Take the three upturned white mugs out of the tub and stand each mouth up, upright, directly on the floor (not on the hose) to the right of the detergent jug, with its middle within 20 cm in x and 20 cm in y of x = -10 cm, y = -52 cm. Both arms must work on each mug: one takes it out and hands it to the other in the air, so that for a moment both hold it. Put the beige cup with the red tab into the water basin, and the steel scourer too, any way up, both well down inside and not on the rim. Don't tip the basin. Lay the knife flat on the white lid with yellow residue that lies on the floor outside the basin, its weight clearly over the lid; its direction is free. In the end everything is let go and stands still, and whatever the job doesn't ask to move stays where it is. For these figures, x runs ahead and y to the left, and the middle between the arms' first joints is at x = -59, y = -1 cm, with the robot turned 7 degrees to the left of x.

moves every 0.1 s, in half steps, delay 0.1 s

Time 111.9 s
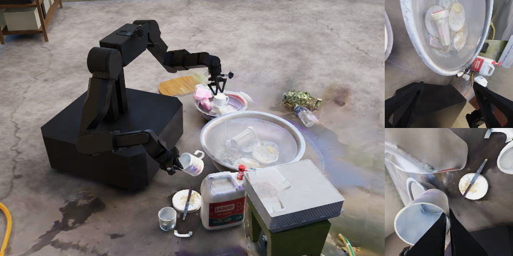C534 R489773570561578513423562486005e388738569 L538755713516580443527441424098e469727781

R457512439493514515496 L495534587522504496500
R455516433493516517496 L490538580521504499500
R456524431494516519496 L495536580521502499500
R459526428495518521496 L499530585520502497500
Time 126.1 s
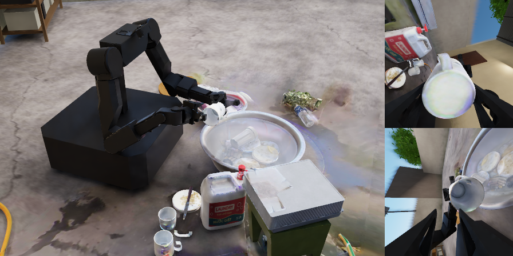C534 R513725625568518571499597477044e412750587 L531741644480484403482404520083e479747738

L499492496
L499494496
L499494496
L499496498
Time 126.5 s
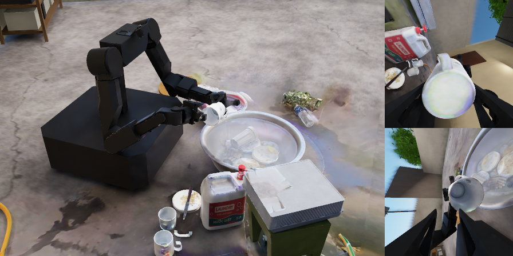C534 R513725625568518571499597477044e412750587 L531741644480483404482404521083e479747738

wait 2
R514506510499498498500
R530512519499496496500
R538514529
R534514528
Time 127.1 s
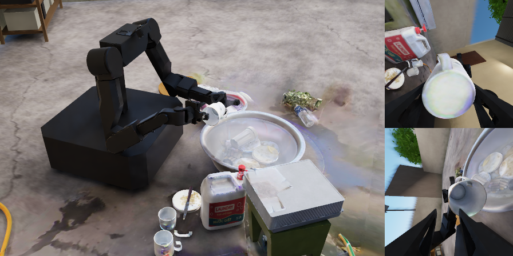C534 R517726627567517572501597476044e415750588 L531741644480483404482404521083e479747738

R525510527
R520508520500498500500
R512506510
R510504509
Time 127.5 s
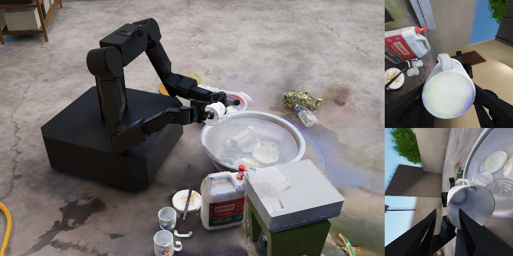C534 R522727632567517572501597476044e420751590 L531741644480483404482404521083e479747738

R508504510
R511502513
R510502511
R510504511
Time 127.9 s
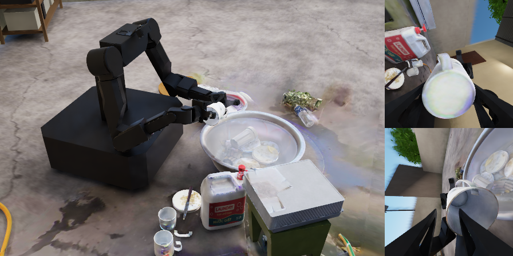C534 R524728634567518572501597476044e422751591 L531741644480483404482404521083e479747738

R508504512
R507502508
hold
hold
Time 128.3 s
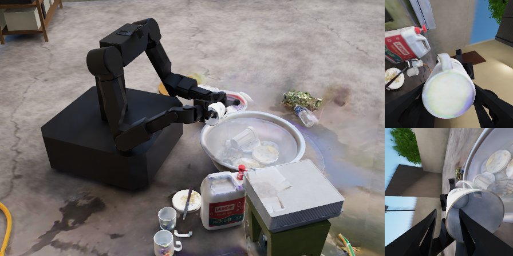C534 R525728636567518573501597476044e423751592 L531741644480483404482404521083e479747738

hold
hold
R499502498500500500460
R499500498500500500460
R499502498500500500471
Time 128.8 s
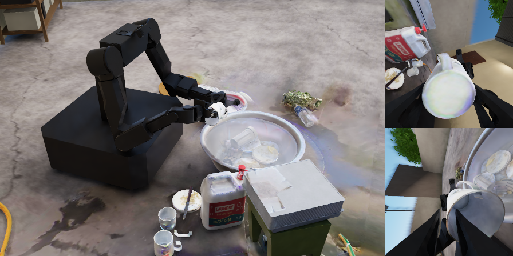C534 R526728635567518572501597476020e423751592 L531740644480482404482404521083e479747738

R498498501499500498491
R498500501500500500494
R498500501500500500494
R498498501500500500494
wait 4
L498502501500500500517
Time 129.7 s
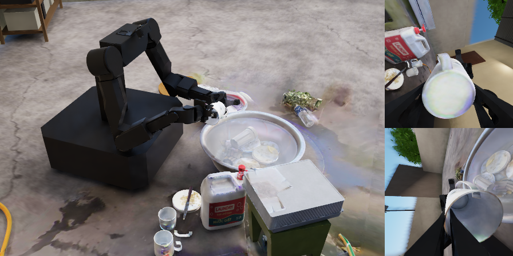C534 R526728635567517572501597476007e423751592 L531740644480482404482404522083e479747738

L498502501500500500517
L500502500501500502516
hold
hold
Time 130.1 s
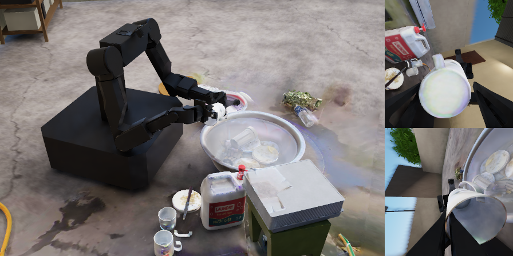C534 R526729635567518572500597476005e423751592 L531740644479482404482404522098e479747738

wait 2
L503504520
L507508538
R489510487496498501496 L515510560
R480518473491498503496 L523516581
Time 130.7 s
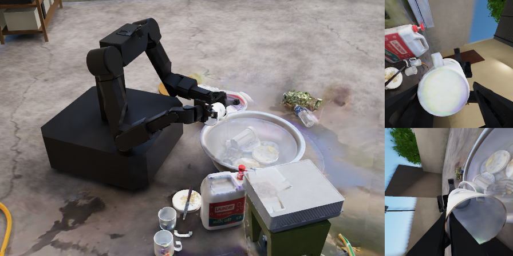C534 R526728636566518573501597476005e423750592 L530740645477481405483404523098e479747739

R468530452484500508496 L527522592504494501500
R459540440481502511496 L526518591504494501500
R455538440480502509496 L520518586
R456530442481500507496 L518520587
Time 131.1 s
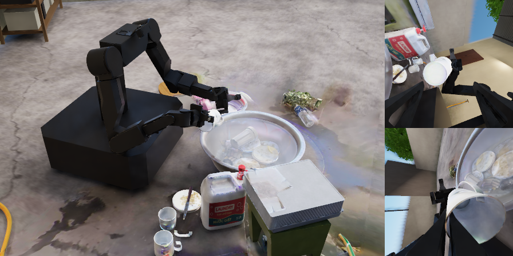C534 R520734628564528572496594467005e418748585 L534740660478481404481405523098e478745747

R456528442479500507496 L519518578
R457530439479500507496 L517516566
R456528442479500507496 L510514541
R457530439479500507496 L504514524
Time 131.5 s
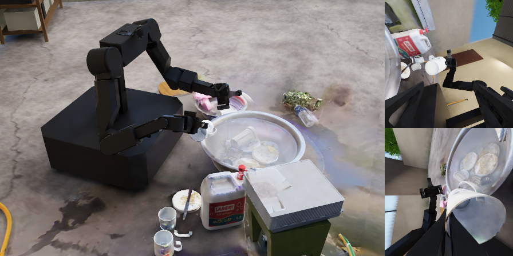C534 R512741618561541568491589455005e409744576 L536741671478481404481404523098e477743753

R455528440479500507496 L503512514
R457526439478500510496 L503510514
R455524440478500510496 L503510514
R457520439477500508496e459472470 L503510514
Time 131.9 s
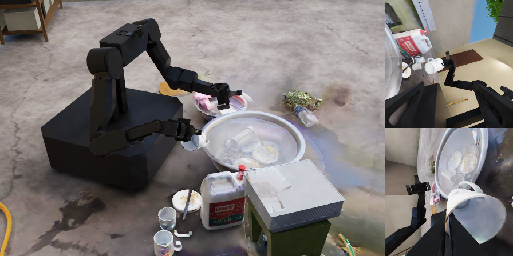C534 R504747607557554562486581443005e401739569 L536742672479482404481404522098e477743753

R452522438478498510496e458472472 L502508512
R455518440478498510496 L503504508
R456518435476500509496
R456514435476500509496
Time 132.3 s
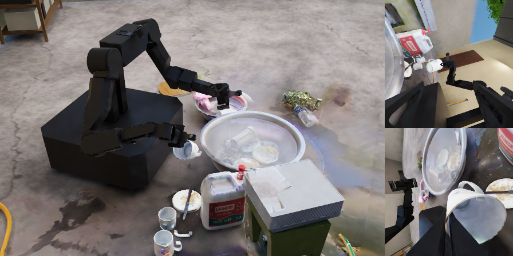C534 R495752596552566554482570431005e394733563 L536743673479482404482404521098e477742754

R452514438476498511496
R454512438476498511496
R456512435476498511496
R454514438476498511496
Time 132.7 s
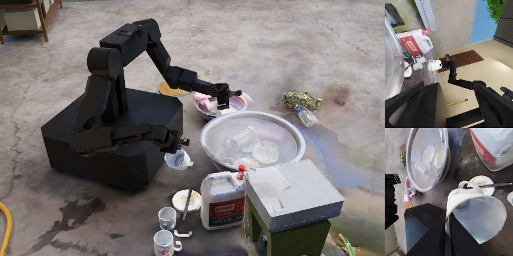C534 R487756584546577543478557421005e387725557 L536743673479482404482404521098e477742754

R456518435474500511496
R456522435476500511496
R456526437476500511496
R455532433477502513496
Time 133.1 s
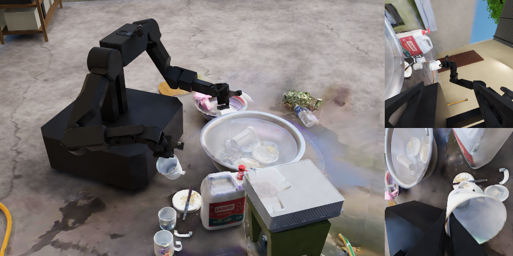C534 R479759574540586531477542412005e382717552 L537743673479482404482404521098e477742754

R456538435479502514496
R457542433479502514496
R456546437479500512496
R455550440479500514496
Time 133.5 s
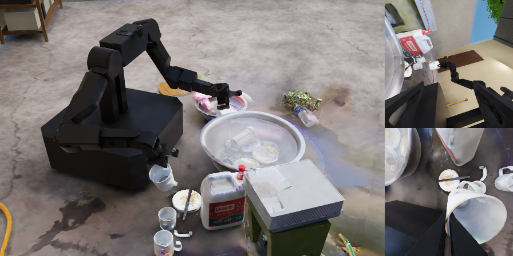C534 R472765563535592518476527407005e378711550 L537743673479482404482404521098e477742754

R455556446482502515496
R461556444481502511496
R460558447483502512496
R458560447483502512496
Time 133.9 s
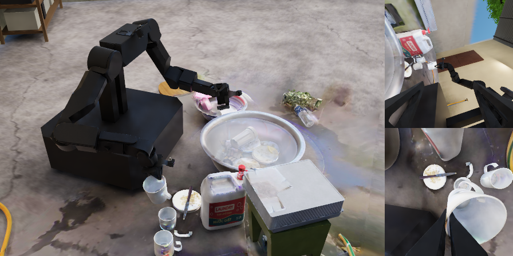C534 R466775554530595506476514404005e376709549 L537743673479482404482404521098e477742754

R460560447483502512496
R456562450483502512496
R459564451483502512496
R458564455485502512496
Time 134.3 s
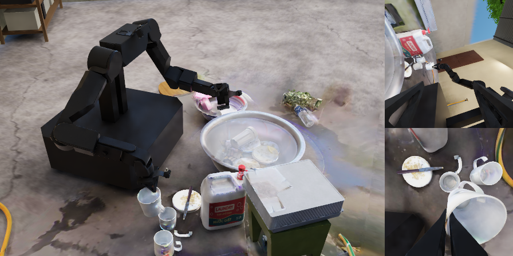C534 R460785545524597495476501403005e376709549 L537743673479482404482404521098e477742754

R464568460489502510496
R469572467490502508496
R477572476494504506496
R492560484497504503496
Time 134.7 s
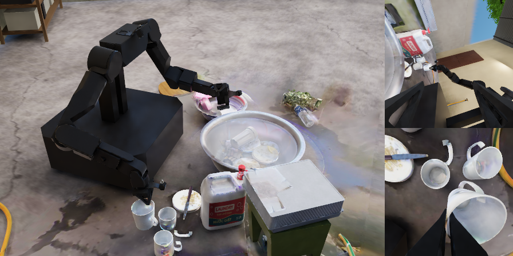C534 R453798539519597487477491403005e377712550 L537743673479482404482404521098e477742754

R499546485
R498538488
R496532489
R501526491
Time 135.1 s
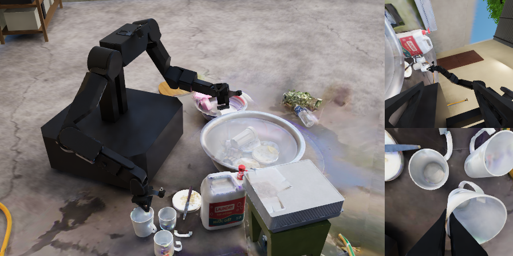C534 R453806538518597486477490403005e379716552 L537743673479482404482404521098e477742754

R502522493
R502520495
R502516495
R502514495
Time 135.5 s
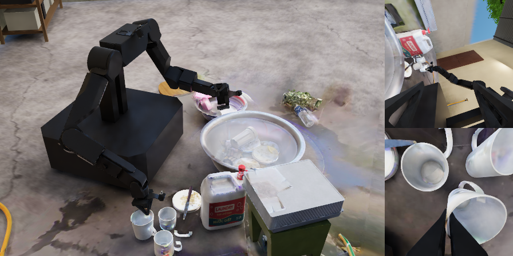C534 R452811538518597486476490403005e381718553 L537743673479482404482404521098e477742754

R504516494
R502514493
R502508495
R502504495
